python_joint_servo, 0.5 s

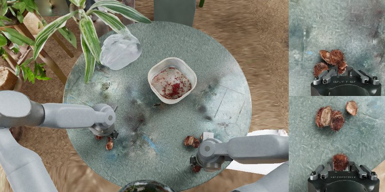R joints -148 -28 65 134 146 1 55, 208 -236 19, 0 0 -100, -20 -98 0, 34. L joints -38 -62 115 -106 -146 29 -32, 369 140 14, 0 0 -100, -47 -88 0, 21. Camera 31 -3 1242, 40 -2 -92, -8 -100 -1
right.servo_j([-2.589, -0.491, 1.136, 2.336, 2.552, 0.014, 0.961])
right.gripper.move(0.034)
left.servo_j([-0.661, -1.080, 2.009, -1.853, -2.551, 0.500, -0.556])
left.gripper.move(0.021)

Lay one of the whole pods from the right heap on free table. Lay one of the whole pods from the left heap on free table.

right.servo_j([-2.439, -0.397, 1.154, 2.425, 2.640, -0.072, 1.066])
right.gripper.move(0.000)
left.servo_j([-0.788, -1.052, 1.999, -1.918, -2.625, 0.564, -0.584])
left.gripper.move(0.000)
